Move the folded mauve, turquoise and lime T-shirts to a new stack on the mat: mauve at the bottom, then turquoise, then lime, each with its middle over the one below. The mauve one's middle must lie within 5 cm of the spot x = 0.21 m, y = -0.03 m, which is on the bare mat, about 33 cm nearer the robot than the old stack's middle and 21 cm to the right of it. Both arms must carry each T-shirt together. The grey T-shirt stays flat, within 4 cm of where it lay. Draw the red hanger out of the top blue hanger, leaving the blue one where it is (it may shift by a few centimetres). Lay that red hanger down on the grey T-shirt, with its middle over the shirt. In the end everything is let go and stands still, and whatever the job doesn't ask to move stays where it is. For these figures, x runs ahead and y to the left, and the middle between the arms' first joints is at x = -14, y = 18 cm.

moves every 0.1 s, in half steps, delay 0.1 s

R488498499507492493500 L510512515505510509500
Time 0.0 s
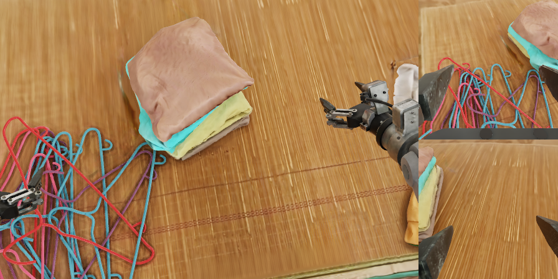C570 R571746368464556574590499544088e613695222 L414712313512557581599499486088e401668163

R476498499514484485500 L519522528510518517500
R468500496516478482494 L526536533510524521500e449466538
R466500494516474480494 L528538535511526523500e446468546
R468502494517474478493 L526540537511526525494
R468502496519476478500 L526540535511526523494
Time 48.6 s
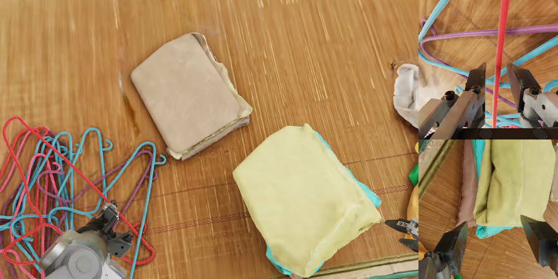C570 R590747291451579538437438547059e642598258 L443782312504581558431545443021e387673213

L502504496500500500492
L502502496
L502502496
L503504494
L502502496
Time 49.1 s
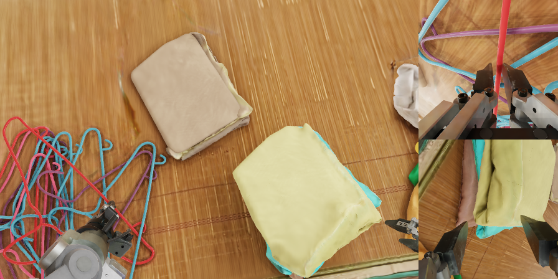C570 R590747291451579538437438547059e642598258 L443783313504581558431545443012e387673213

L502502498500500500494
L502500500500500500494
hold
hold
hold
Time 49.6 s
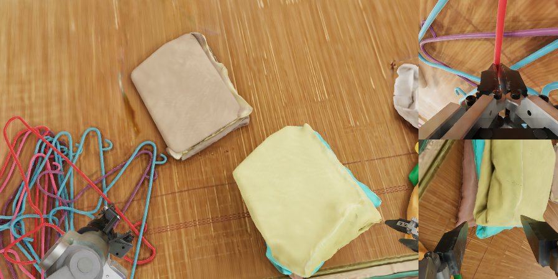C570 R590747291451579538437438547059e642598258 L443783312504581558431545443005e387673213

hold
L491494505504500504496
L481488512505500507500
L474484519507500507500
L467482524509500509496
L463484528507500509496
L458488529505500507496
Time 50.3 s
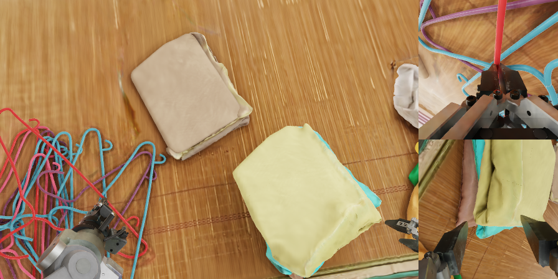C570 R590747291451579538437438547059e642598258 L439780315500579562429544445004e387673213

L456474531
L456458531502500500496
L469438529498500496496
L479430524497500494496
L492450519
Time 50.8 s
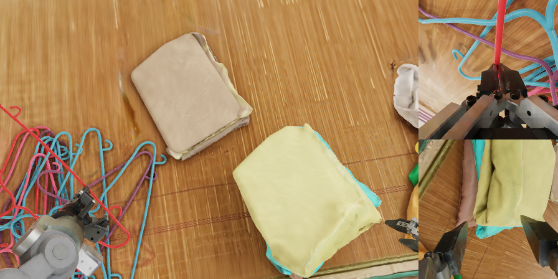C570 R590747291451579538437438547059e642598258 L430774320499579562428543445004e383667213

L497478512
L504496500
hold
hold
hold
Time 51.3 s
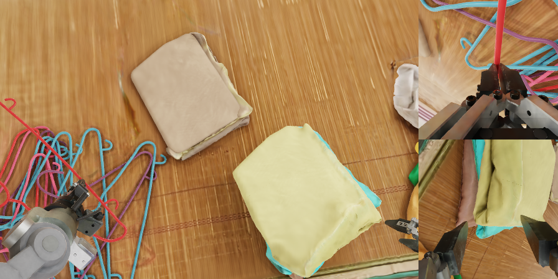C570 R590747291451579538437438547059e642598258 L429768322501579562429544445005e381664213

hold
L518498516498502498496
L537498532496504496496
L551492548497506492496
L548492552497506494496
L546492554497506494496
L550494552497506492496
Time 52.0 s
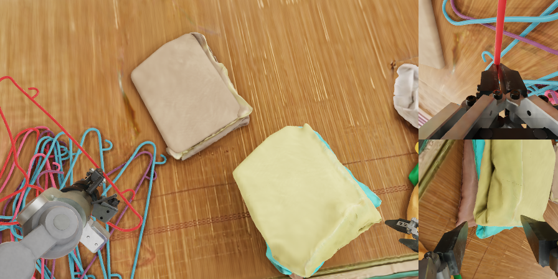C570 R590747291451579538437438547059e642598258 L438768329507581558428545446005e384668219

L544494553497506494496
L546496552497506494496
L546496554499506494496
L546498552499504494496
L546500552498504496496
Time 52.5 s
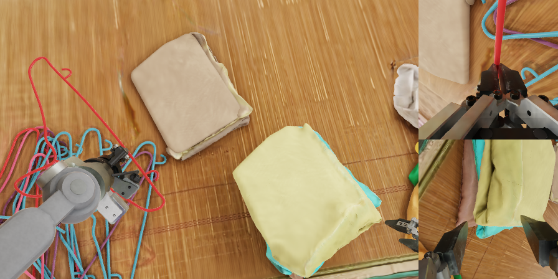C570 R590747291451579538437438547059e642598258 L454767341517582555428548450005e391675231

L548500552498506496496
L546502552499506494496
L545504549499506494496
L545506549498506496496
L549506550498506496496e545520543
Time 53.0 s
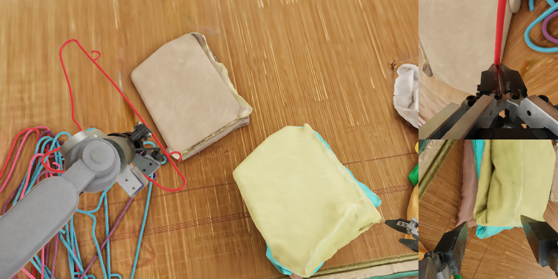C570 R590747291451579538437438547059e642598258 L467768353525582552428551453005e400680242

L549508550498506496496e548520542
L544506551499504494496
L542504553501504494496
L544504553500506496496
L544506551498506496496
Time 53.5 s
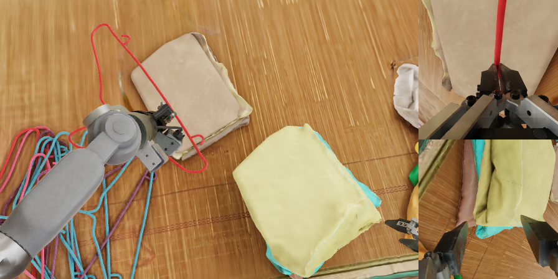C570 R590747291451579538437438547059e642598258 L481769365532581549428555457005e411684253

L544506551498506496496
L543514549498504496496
L543518547500504496496
L537526543500504496496
L526530537500504496496
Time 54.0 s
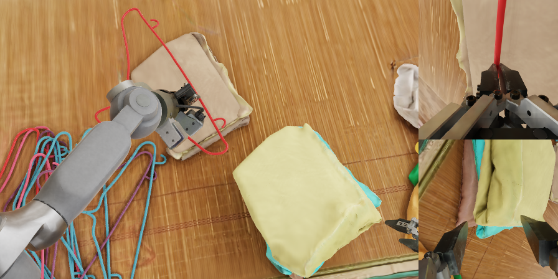C570 R590747291451579538437438547059e642598258 L495771376539579547429559461005e424684264

L515528528500502496496
L508526521
L506524517500502498496
L509520513
L501518512
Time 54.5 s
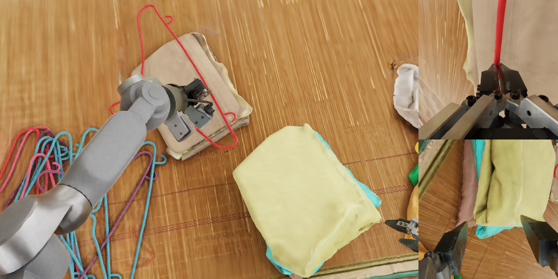C570 R590747291451579538437438547059e642598258 L501776382543577547430562464005e434683269

L501514510500500500496
L505510509
L501512508500500498496
L501508506e506488515
L496502504500500500514e497488512
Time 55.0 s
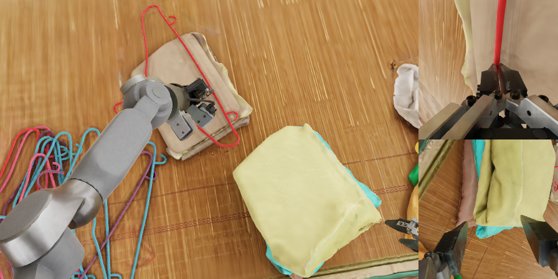C570 R590747291451579538437438547059e642598258 L503780384545576547431563464005e439683272

L492498501502502502507
L492496501500500502516
L496496500500500500511
L500494500502500500508
L498496502
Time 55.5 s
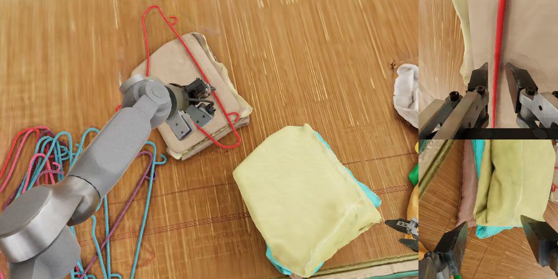C570 R590747291451579538437438547059e642598258 L502780384545576547431563464020e438681273

hold
hold
hold
L487482488
L477462475
L466432464
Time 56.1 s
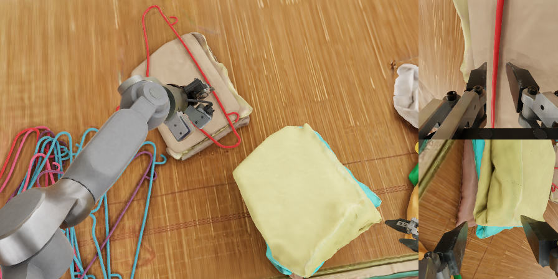C570 R590747291451579538437438547059e642598258 L499778382544577547430562464021e433681271

L471410454
L471398452
L471398450
L478414459
L484430468
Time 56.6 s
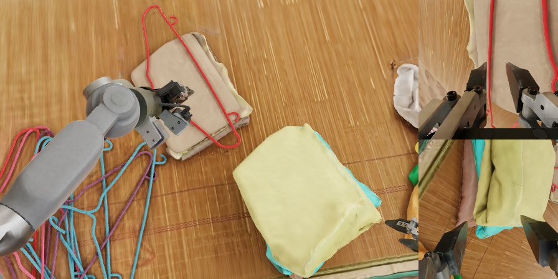C570 R590747291451579538437438547059e642598258 L488758371543577547430562464021e412678260

L496460481
L500482496
L504496500
hold
hold
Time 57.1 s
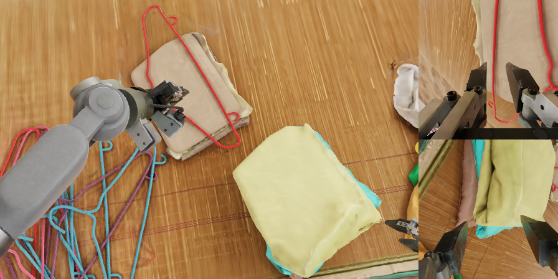C570 R590747291451579538437438547059e642598258 L486752368544576547430562465021e406676256

hold
hold
hold
hold
hold
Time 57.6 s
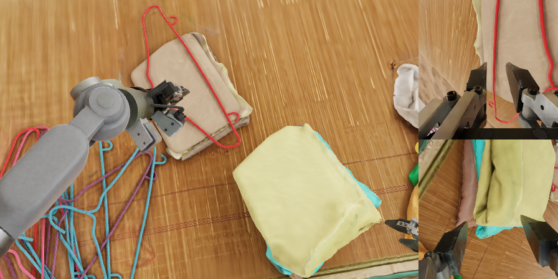C570 R590747291451579538437438547059e642598258 L487752368544576547430562465021e406676256

hold
hold
hold
hold
hold
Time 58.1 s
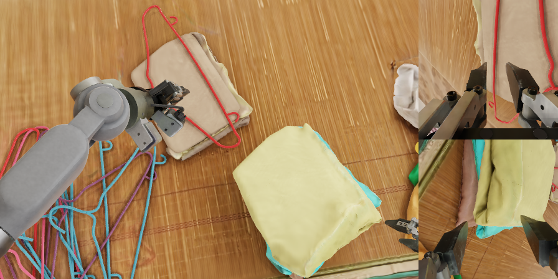C570 R590747291451579538437438547059e642598258 L487751368544576547430562465021e406676256

done
